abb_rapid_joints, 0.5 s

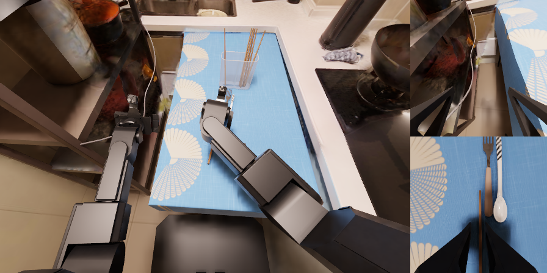R joints -24 -6 41 -76 -2 -55 78, 574 -19 29, 41 -8 -91, -24 -97 -2, 25. L joints 6 -8 0 86 0 0 -33, 609 272 26, 85 9 -52, 1 -99 -14, 99. Torso joints 53. Base. Camera 218 26 540, 50 0 -86, 0 -100 0
T_ROB_R: MoveAbsJ [-24.0,-5.8,41.2,-76.2,-2.1,-55.4,77.9], vmax, fine, tool0;
T_ROB_R: g_MoveTo 24.9;
T_ROB_L: MoveAbsJ [5.7,-8.5,0.3,85.5,0.3,-0.4,-33.1], vmax, fine, tool0;
T_ROB_L: g_MoveTo 99.2;
Set_torso [53.2];
Set_base [0.0,0.0,0.0];

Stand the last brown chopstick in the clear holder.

T_ROB_R: MoveAbsJ [-24.0,-5.8,42.4,-74.3,-4.7,-56.0,74.6], vmax, fine, tool0;
T_ROB_R: g_MoveTo 26.1;
